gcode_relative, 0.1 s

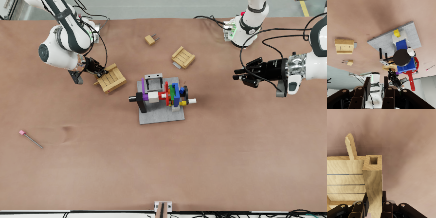R 263 -332 59, -30 37 -88, -83 -56 5, 24. L 446 322 301, -26 -73 -63, 92 -39 8, 27. Camera 827 30 932, -34 -2 -94, 0 100 -2

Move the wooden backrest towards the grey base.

T1 G91 G1 X-4.9 Y4.8 Z-4.1 A0.1 B0.0 C0.9 S0.3
T2 G91 G1 X0.0 Y0.0 Z0.0 A0.0 B0.0 C0.0 S26.5
